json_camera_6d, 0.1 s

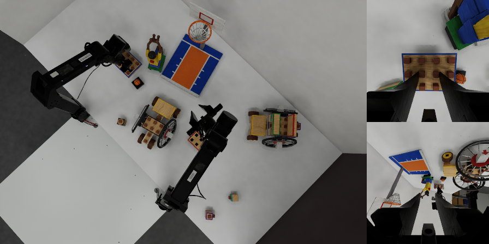R 53 -51 1005, -38 -57 73, -75 65 12, 36. L -283 -293 1193, 19 -10 98, 72 69 -7, 45. Camera 1233, 0 -11 -99
{"right": {"position": [0.053, -0.051, 1.005], "rotation": [0.542, 0.504, 0.672, -0.750, 0.651, 0.116], "gripper": 0.036}, "left": {"position": [-0.283, -0.293, 1.193], "rotation": [0.663, -0.721, -0.202, 0.724, 0.686, -0.071], "gripper": 0.045}}

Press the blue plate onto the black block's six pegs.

{"right": {"position": [0.053, -0.051, 1.005], "rotation": [0.542, 0.504, 0.672, -0.750, 0.651, 0.116], "gripper": 0.036}, "left": {"position": [-0.255, -0.284, 1.130], "rotation": [0.744, -0.630, -0.225, 0.630, 0.773, -0.080], "gripper": 0.000}}
